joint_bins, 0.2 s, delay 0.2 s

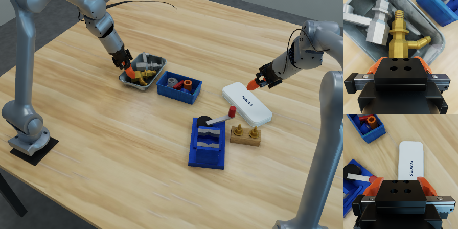R joints 19 112 -88 41 19 -35, 432 -179 169, 28 44 -85, 84 -54 -1, 59. L joints -8 115 -70 29 -12 34, 416 294 53, 23 -25 -94, -70 -71 2, 48. Camera -380 -279 863, 61 30 -74, 45 -89 0

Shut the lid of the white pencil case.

128 128 128 128 128 128 168 130 108 135 141 128 130 170
